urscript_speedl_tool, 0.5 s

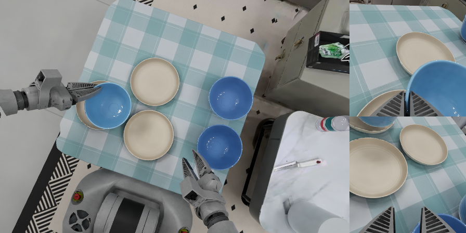R 62 815 -69, -22 77 60, 68 -32 66, 37. L -275 860 178, 68 68 28, 61 -31 -73, 4. Camera 976, 1 100 9, 100 -1 0

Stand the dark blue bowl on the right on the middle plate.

speedl(in_tool([-0.064, 0.008, -0.008, -0.12, -0.06, 0.17]), a=5) # right
rq_move(174) # right
speedl(in_tool([-0.038, -0.063, -0.020, -0.08, -0.03, 0.08]), a=5) # left
rq_move(255) # left
